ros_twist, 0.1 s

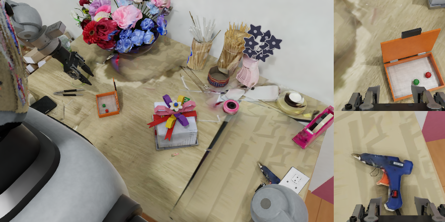R 347 -362 104, 48 -12 -87, -22 -98 1, 46. L 420 386 118, 27 -42 -87, -85 -53 -1, 45. Camera -14 -225 848, 50 31 -81, 52 -85 0

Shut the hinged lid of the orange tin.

right_twist: {linear: {x: 0.000, y: 0.000, z: 0.000}, angular: {x: 0.00, y: 0.00, z: 0.00}}
right_gripper: {position: 0.047}
left_twist: {linear: {x: 0.008, y: -0.035, z: 0.010}, angular: {x: 0.18, y: 0.12, z: -0.01}}
left_gripper: {position: 0.046}
